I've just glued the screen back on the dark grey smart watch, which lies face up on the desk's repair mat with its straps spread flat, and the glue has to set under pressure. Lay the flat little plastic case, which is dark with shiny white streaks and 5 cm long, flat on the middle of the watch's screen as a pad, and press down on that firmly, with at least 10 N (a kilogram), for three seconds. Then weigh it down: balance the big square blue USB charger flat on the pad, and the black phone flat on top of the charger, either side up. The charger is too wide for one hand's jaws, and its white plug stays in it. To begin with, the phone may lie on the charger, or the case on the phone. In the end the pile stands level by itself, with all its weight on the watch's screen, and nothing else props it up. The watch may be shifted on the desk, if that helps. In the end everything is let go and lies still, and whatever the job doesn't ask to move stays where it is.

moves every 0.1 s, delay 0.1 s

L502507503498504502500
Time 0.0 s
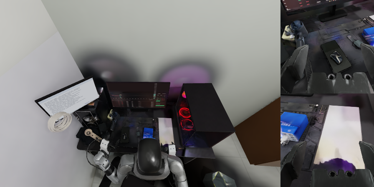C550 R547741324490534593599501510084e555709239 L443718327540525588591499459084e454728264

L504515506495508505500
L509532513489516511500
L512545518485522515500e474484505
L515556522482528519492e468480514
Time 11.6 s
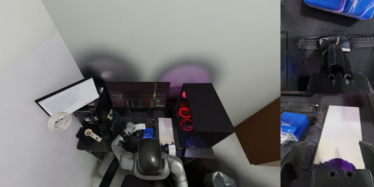C550 R547741324490534593599501510084e555709239 L488759351534594503514498401000e450714312

L495511493496498502500
L495511493496498502500
L496511492496498502500
L495511493496497502500
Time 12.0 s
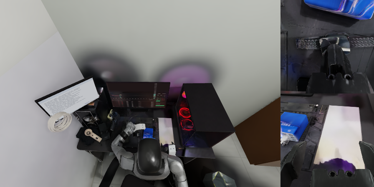C550 R547741324490534593599501510084e555709239 L488759351534594503514498401000e450714312

L495511492496498502500
L496511492496498501500
L496511492496498501500
L495511493496498502500
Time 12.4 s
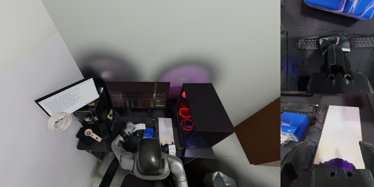C550 R547741324490534593599501510084e555709239 L488759351534594503514498401000e450714312

L495511493496497502500
L495511493496497502500
L495511493496497502500
L495511492496498502500
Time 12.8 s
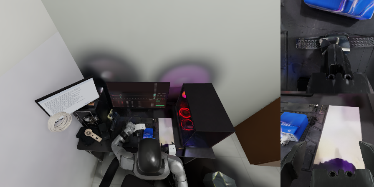C550 R547741324490534593599501510084e555709239 L488759351534594503514498401000e450714312

L495511492496498502500
L495511493496498502500
L495511493496497502500
L495511492496497502500
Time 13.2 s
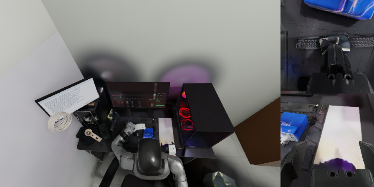C550 R547741324490534593599501510084e555709239 L488759351534594503514498401000e450714312

L495511493496498502500
L496511493496498502500
R497501503499496497495 L497507495497498501500
R495503507499491495495 L498503497499499501500
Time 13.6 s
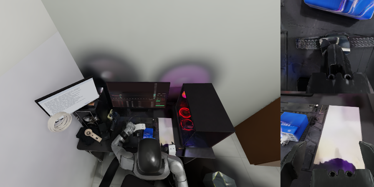C550 R547741324489534593599501511083e557710240 L488759351534594503514498401000e450714313

R489507514497481489485 L499496499
R485510519495474485488 L498490501500499500500
R483515522493469480480 L498485499
R484516522493468478486 L500479501
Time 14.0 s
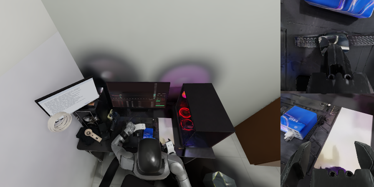C550 R541742331468539586591488539064e566714249 L486758350532595502515497401000e449713313

R484517522493467477479 L504482503501502497514
R485520521492467478486 L505489503500504495506e497491504
R485519522492467478479 L508494504500509491506e497493503
R487520522492468478486 L510496505500513489500
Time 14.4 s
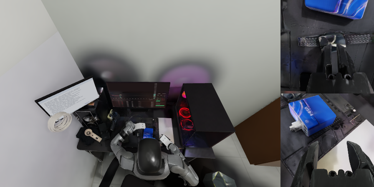C550 R533746339446554565561471574039e576717270 L488754350536593500509497401005e449711314

R488519522493469478480 L513497504500516486507
R490519522493471479487 L513496506501517486505
R494516517495478483488 L512494505501513488505
R498512513497484487494 L509494505501510490500
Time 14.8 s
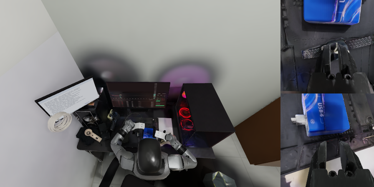C550 R527751346441570539522467592018e579716289 L492755351548587493490497401013e449711314

R502506508499492492500 L505495504501505494500
R503500509502497496500 L504495504501502496500
R504497508503500498500 L503495503
R504495510504500498500 L503494503
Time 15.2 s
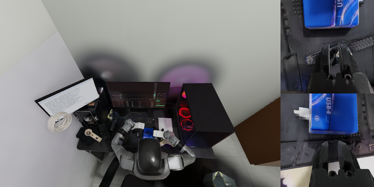C550 R526754345442575532513470594015e578715294 L492755351551586491486498401014e450711315

R504495509503501498500 L503494503e499495503
R504495510503501498500 L502495503
R504495508503501499500 L501497501
R503496506
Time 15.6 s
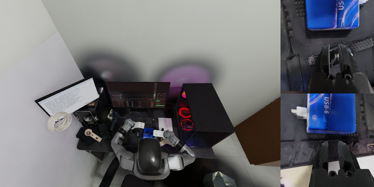C550 R527754347443575534513468594015e578715295 L493753352552585491485498401014e450710315

R501498503
hold
hold
hold
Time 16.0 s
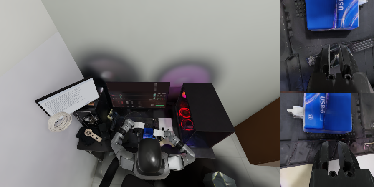C550 R527753348443574535513467593015e578714295 L493753352552585491486498401014e450710315

hold
R499504500 L502504500
R498508500 L504508500
R496515499 L508516499
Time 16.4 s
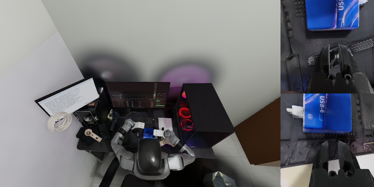C550 R527754348443574535514466593015e577715295 L493754352552585491486499401014e450711316

R494520498 L510522497499499500500
R491520498 L511521496
R489517498 L510518497
R490511498 L509511498
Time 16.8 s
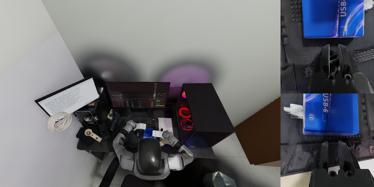C550 R524760348443574535514466593015e575717295 L498759351554584491487498401014e453713316

R492505499 L506508498
R490500499500498501500 L508503496500502500500
R487497498501497503500 L511500495500503498500
R486496497501496504500 L512499494500504498500
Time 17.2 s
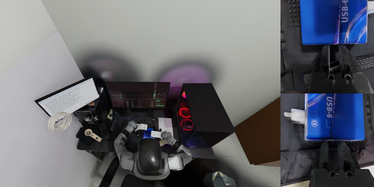C550 R522761348443574535513466593015e574718296 L499761351553584491487498401014e454714316

R484494496501495505500 L513498494500504497500
R485495496501496504500 L512498494500504497500
R486495496501496504500 L512498495500504497500
R486495496501496504500 L512498495500504497500
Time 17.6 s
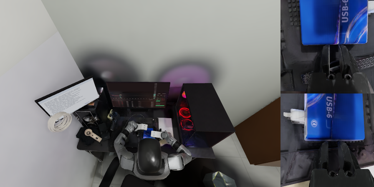C550 R522761348443574535513466593015e574718296 L499761351553584491488497401014e454714316

R486495496501496504500 L512498495501504497500
R486495496501496504500 L512498495501504497500
R486495496501496504500 L512498495500504497500
R486493496500496504500 L512496494500504497500
R486491496500496504500 L511495494500504497500
R486486496500496504500 L511489495500504497500
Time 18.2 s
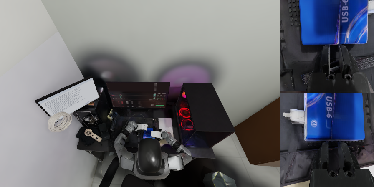C550 R523761348444575535514466593015e574718296 L500761351553585492488497401014e454714316

R486481496501495505500 L511485495501505497500
R484476497501495505500 L509479496500504496500
R483473497501496505500 L508475496500504496500
R477475497501495505500 L501476497500502496500
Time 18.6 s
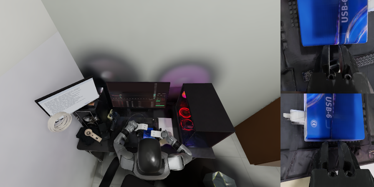C550 R522756348444575535512465593015e574717297 L499757351552585491487497401014e452712316

R471479496500494505500 L495479497501501496500
R462485497499493505500 L486485497501499495500
R457491496499492504500 L480489496500499495500
R454495496499491503500 L476492496500499495500
